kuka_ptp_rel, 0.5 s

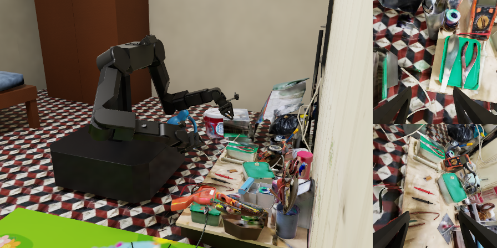R joints -29 51 54 -94 -2 29 -8, 524 -166 221, 40 77 -49, 82 -7 56, 69. L joints 10 -17 0 99 13 12 -74, 570 323 219, 57 11 -81, 18 -98 -1, 56. Torso joints 315. Base. Camera 1013 -1578 878, -34 88 -34, 93 36 0

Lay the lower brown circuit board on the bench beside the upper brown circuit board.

R: GRIP(69.9)
L: PTP_REL {A1 -2.02, A2 -1.78, A3 4.84, A4 0.02, A5 -0.53, A6 3.88, A7 1.46}
L: GRIP(57.7)
